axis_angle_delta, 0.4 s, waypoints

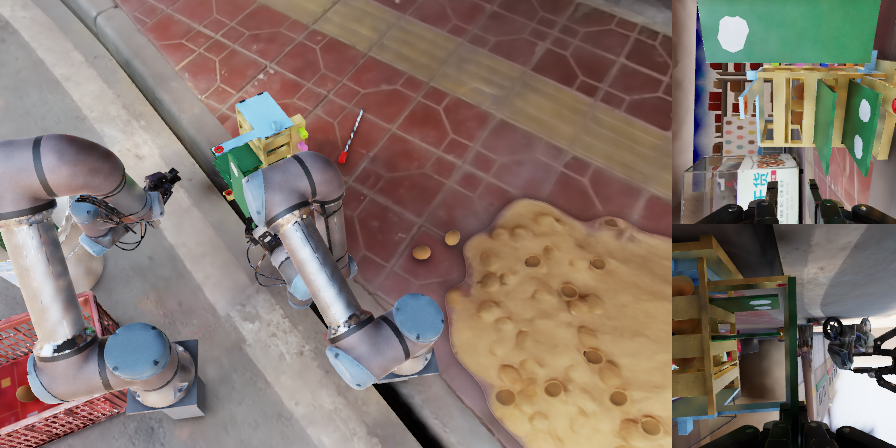R 452 60 367, 90 44 0, -43 90 8, 7. L 598 289 360, 72 -69 0, 0 0 -100, 26. Camera -335 -2 1546, 51 -13 -85, -14 -99 6

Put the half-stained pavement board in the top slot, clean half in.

right position: 0.6 0.2 -0.3; rotation: -0.90 -0.44 0.01 52.0; gripper: 0.0
left position: 0.8 0.0 0.0; rotation: 0.12 0.56 0.82 0.2; gripper: 2.6
